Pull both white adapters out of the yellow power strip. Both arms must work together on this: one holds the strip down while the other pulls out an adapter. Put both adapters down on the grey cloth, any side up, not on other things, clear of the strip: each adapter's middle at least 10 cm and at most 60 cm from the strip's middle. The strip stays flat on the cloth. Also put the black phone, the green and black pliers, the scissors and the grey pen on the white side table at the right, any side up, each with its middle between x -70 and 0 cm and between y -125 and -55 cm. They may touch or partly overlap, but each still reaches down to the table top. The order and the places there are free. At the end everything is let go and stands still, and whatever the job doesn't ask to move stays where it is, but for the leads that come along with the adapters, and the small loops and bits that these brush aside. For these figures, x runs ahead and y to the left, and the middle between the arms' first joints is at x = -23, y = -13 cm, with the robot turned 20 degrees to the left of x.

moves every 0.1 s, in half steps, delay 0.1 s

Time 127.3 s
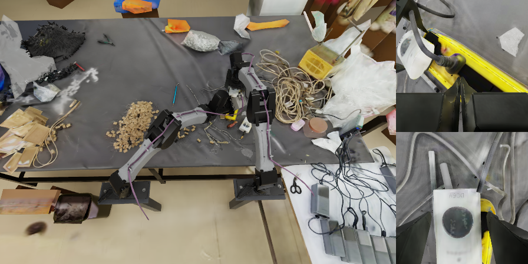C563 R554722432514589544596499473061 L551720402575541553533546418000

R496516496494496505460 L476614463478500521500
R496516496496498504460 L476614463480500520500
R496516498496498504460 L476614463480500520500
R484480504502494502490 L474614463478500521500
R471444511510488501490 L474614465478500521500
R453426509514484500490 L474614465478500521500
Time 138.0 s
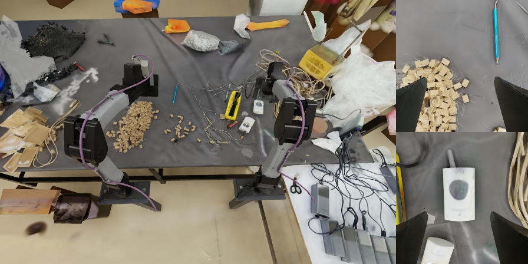C563 R587708404513586549597500474078 L439687405509561579599501488086

L500490502
L500490502
L500490502
L500490502
L500490502
L500490502
R474484501502504500460 L500490502
R448470502502508500460 L500492502
R432458502502512500464 L500492502
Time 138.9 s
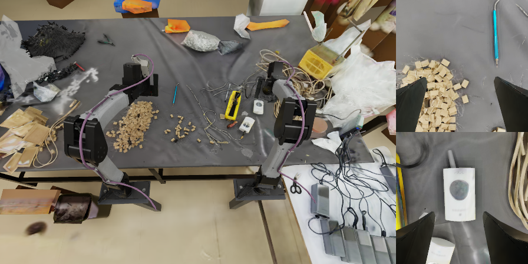C563 R587708404513586549596501473049 L439687405509560579599501488086

R418448505504512498484 L500492502
R422444507506514495491 L500492502
R430444506507516493500 L500492502
R428452508507518493500 L500494500
R425462509505518493500 L500494500
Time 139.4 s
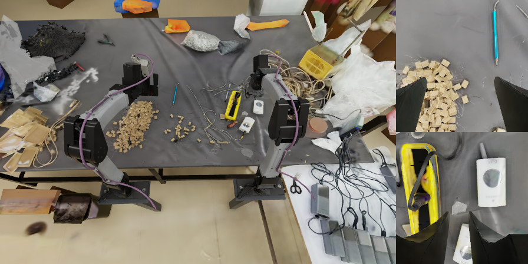C563 R570699405515586548595502468023 L439686405509560579599501488086

R427472510505518493500 L500494500
R425490513502516486500 L500494500
R425502513500516480500 L500494500
R427506516501514476500 L500494500
R432514520501512474500 L498494500
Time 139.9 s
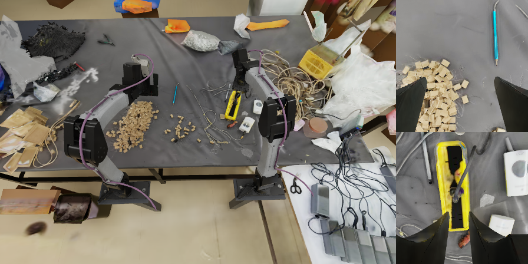C563 R553695408521586547593497463023 L439686405509560580599501488086

R436518523503512471500 L498496500
R440522523505512471500
R453540526505510473500
R467552526505508477500
R481556524504508479500
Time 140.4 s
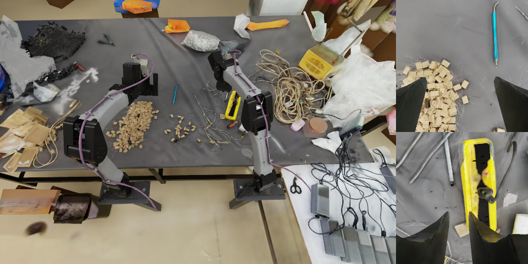C563 R538702414534583545590485459023 L439686405509559580599501489086

R492536515502506484500
R497528510505504487500
R503522508505502489500
R505524507505500489500
R510536501499500488500
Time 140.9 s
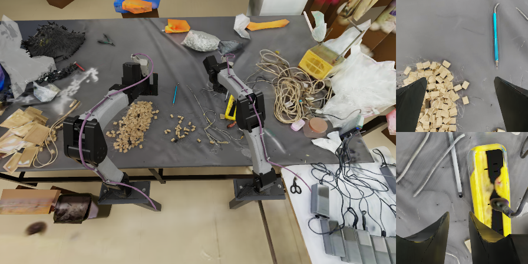C563 R536709419538580546588483456023 L439685405508559580599501489086

R513542494495500489500
R515544490492500487500
R513542488495498489500
R515540490495498489500
R517538488492500487500
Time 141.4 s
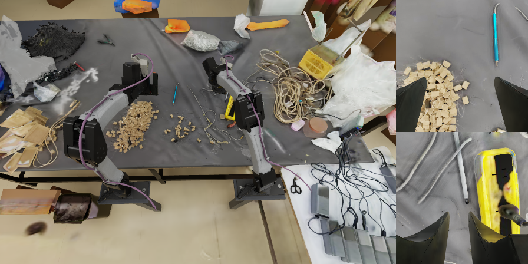C563 R536714421537580547588484456023 L439685405508559580599501489086

R517530490495500489500
R517528490495500489500
R517522490495500489500
R519520488495500489500
R519520488495500489500
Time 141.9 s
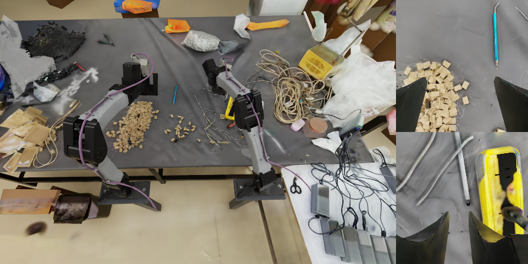C563 R536716421538580547588484456023 L439685405508559580599501489086

R519520488495500489500
R519520488495500489500
R519520488495500489500
R515512490495500489500
R513510492497498490500
R513510492497498490500
R513508490497498490500
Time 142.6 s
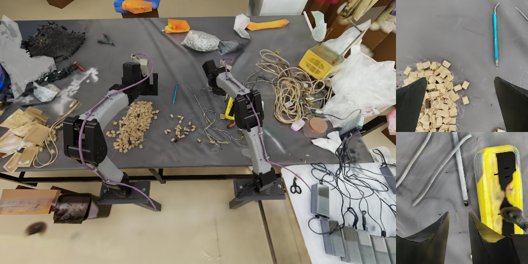C563 R536717420539580546588483456023 L439685405508559580599501489086

R513506490497500492500
R511506493497500492500
R511504493497500492500
R511504495497500492500
R511504495497500492500
R511504495497500492500
R511504495497500492500
R511504495497500492500
R509504495497500494500
R507502495
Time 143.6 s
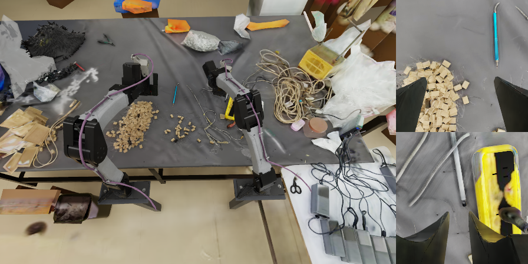C563 R537718420540579546588480457023 L439686405508559580599501489086

R504502498
R504502496
R504502496
R502502496
R506516497497494494500
R508530497497488490500
R510542497495486489500
R511542493493486489500
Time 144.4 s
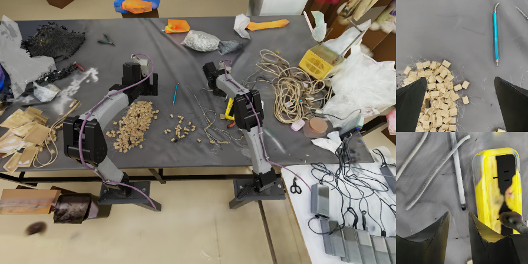C563 R538721420541578547589478459023 L439686405508559580599501489086

R510536499495492493500
R512536499495494494500
R512538501
R510540501
R510540499
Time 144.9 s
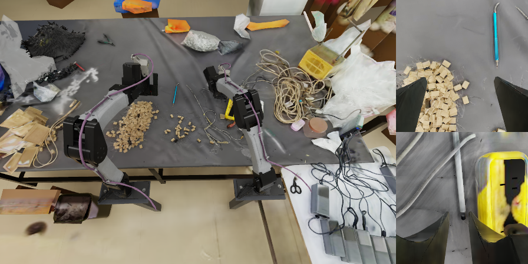C563 R539727421541578548590475464023 L439686405508559580599501489086

R508540499
R506540495
R507544491494500499500
R506544485492500499477
R506544483492500499477
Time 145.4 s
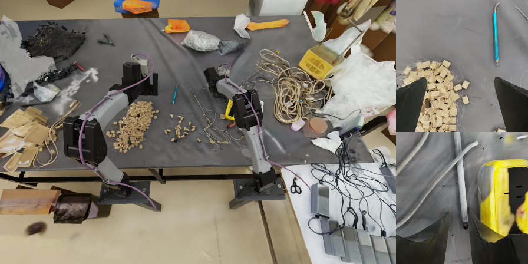C563 R540728424542576550589475463016 L439686405508559580599501489086

R500544482490500503492
R495548478489498505500
R495548478489498505500
R495548478489498505500
R488526481489500505500
R478502484489502505500
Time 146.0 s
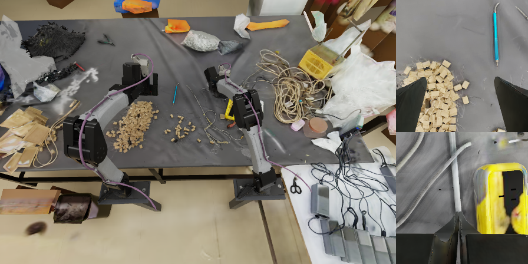C563 R541727424544574551589474462000 L439686405508559580599501489086

R462498470487506510500
R447496464494510515500
R436492453497516523500
R425484444497520529500
R418474435494524537500
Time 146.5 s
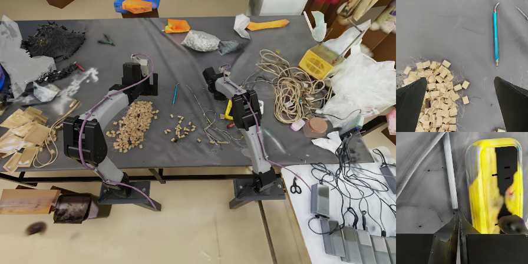C563 R540728416547580539586469460000 L439686405508559580599501489086

R420458437497530545500
R430444454503528544500
R435440463505526544500
R444440464505522540500
R449446460500520536500
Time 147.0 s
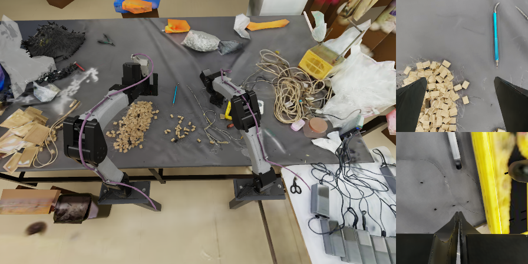C563 R533726405537589526583480448000 L439686405508559580599501489086

R460436446509500527500
R471422437520482518500
R475398440527468511500
R476382450531460506500
R483382462532456500500
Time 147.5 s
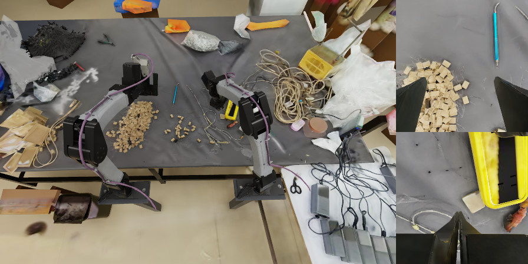C563 R530717395526590534586493450000 L439686405508559580599501489086

R492388465530456495500
R496390468529454493500
R496390468531454492500
R495418474521466494500
R494450481511478495500
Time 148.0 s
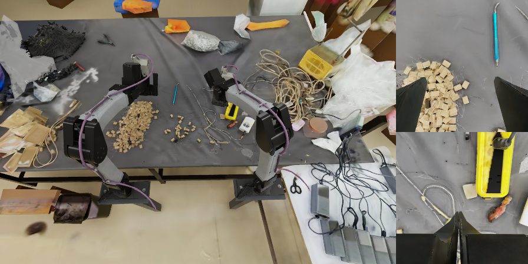C563 R529697390516581556596500473000 L439686405508559580599501489086

R492478487506486497500
R491488489504490500500
R489486489504494502500
R489484491504494504500
R487482491504496504500
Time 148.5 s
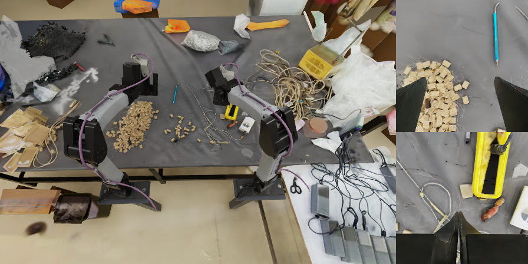C563 R530695390515580558598498478000 L439686405508559580599501489086

R487482491504496504500
R487482491504496504500
R487482491504496504500
R487482491504496504500
R487482491504496504500
R487482491504496504500
R489482491504496504500
R493484495504498504500
R498490496
R500496496
